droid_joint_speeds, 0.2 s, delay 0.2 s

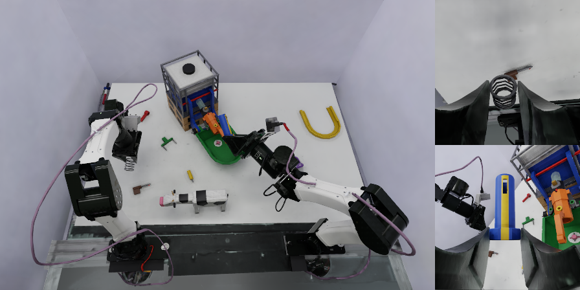R joints 42 77 32 51 1 41, 300 -12 255, 76 64 11, 55 -54 -64, 38. L joints 7 96 76 -60 3 13, 303 350 111, 18 -4 -98, -10 -99 2, 35. Camera -169 60 981, 52 -3 -86, -3 -100 2

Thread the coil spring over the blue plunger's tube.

[-0.01, 0.00, 0.00, 0.01, 0.01, 0.03, 1.00, -0.19, -0.02, 0.20, 0.01, 0.24, -0.29, 1.00]
